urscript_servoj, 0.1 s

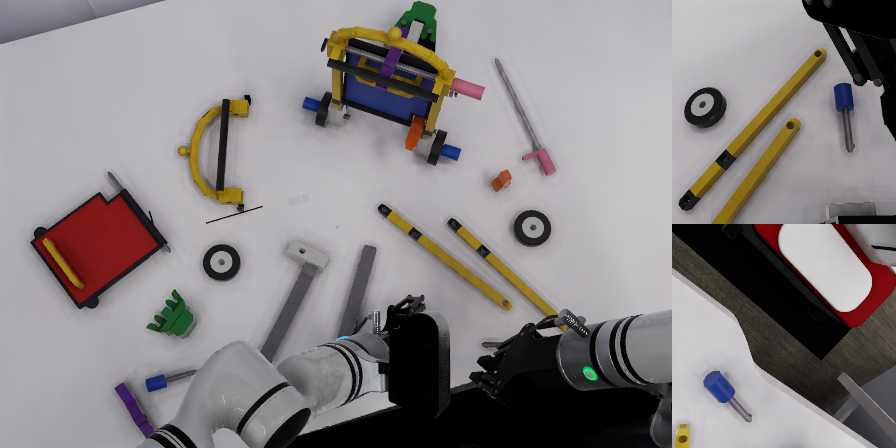R joints 11 82 -145 -106 49 41 192, 195 -123 94, 11 45 -89, -67 70 27, 14. L joints -41 -118 151 61 -51 -30 51, 251 -76 33, 12 -54 -83, -93 23 -28, 46. Camera 163 50 978, 25 -7 -97, -27 -96 0
servoj([0.1997, 1.4366, -2.5368, -1.8444, 0.8525, 0.7166, 3.3444]) # right
rq_move(197) # right
servoj([-0.7070, -2.0639, 2.6285, 1.0705, -0.8842, -0.5149, 0.8976]) # left
rq_move(66) # left

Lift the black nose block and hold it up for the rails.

rq_move(198) # right
servoj([-0.7080, -2.0649, 2.6283, 1.0708, -0.8812, -0.5168, 0.8944]) # left
rq_move(246) # left
